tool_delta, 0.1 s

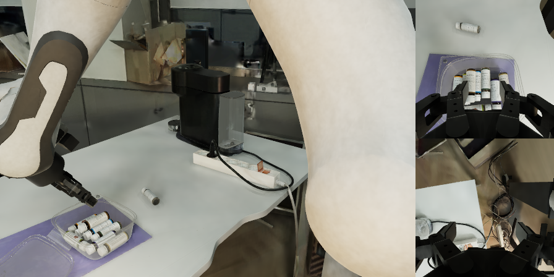R 448 161 1093, -1 100 2, 67 2 -74, 85. L -284 416 671, 38 82 43, 75 0 -66, 45. Camera 555, 0 38 93, 100 0 0

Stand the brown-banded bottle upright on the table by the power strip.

L492479514500507500500
